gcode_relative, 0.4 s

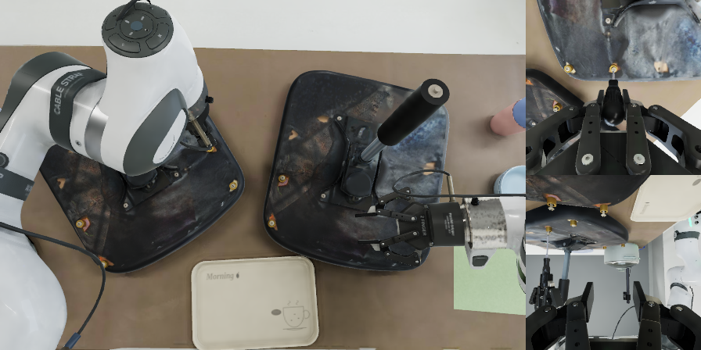R 449 -181 238, -7 91 -42, -100 -7 1, 45. L 641 135 224, -1 -1 -100, 84 54 -1, 26. Camera 450 15 874, 15 -1 -99, 1 -100 1

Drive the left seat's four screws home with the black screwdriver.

T1 G91 G1 X0.0 Y0.0 Z0.0 A0.0 B0.0 C0.0 S45.2
T2 G91 G1 X-0.5 Y-0.6 Z-0.7 A0.0 B0.0 C0.0 S0.0
